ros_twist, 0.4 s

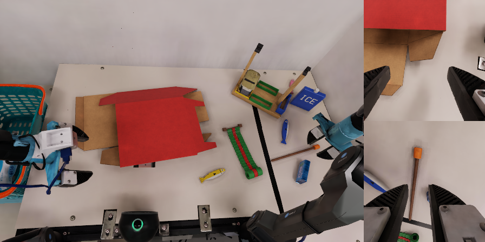R 244 -538 71, 2 -4 -100, -91 -40 -1, 33. L 221 200 89, 16 -59 -79, -98 -19 -5, 92. Camera 2 -1 711, 47 -12 -88, -5 -99 10

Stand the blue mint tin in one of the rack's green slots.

right_twist: {linear: {x: -0.113, y: 0.069, z: 0.012}, angular: {x: 0.02, y: 0.06, z: 1.09}}
right_gripper: {position: 0.042}
left_twist: {linear: {x: 0.000, y: 0.000, z: 0.000}, angular: {x: 0.00, y: 0.00, z: 0.00}}
left_gripper: {position: 0.092}
